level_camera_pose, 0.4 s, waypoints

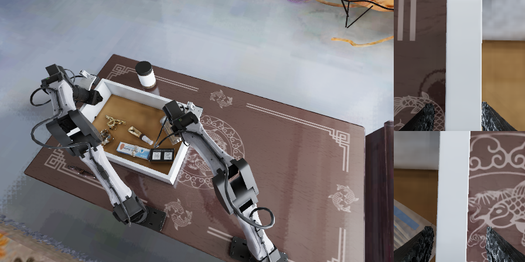R -19 760 368, 17 88 44, 94 -2 -34, 47. L -474 764 531, 17 89 43, 94 -1 -33, 41. Camera 828, 0 91 42, 100 0 0
R495690342517588544594498466047 L381691383517589543594499467041

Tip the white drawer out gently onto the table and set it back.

R495690342517588544594498466031 L382691383517589543594498467024
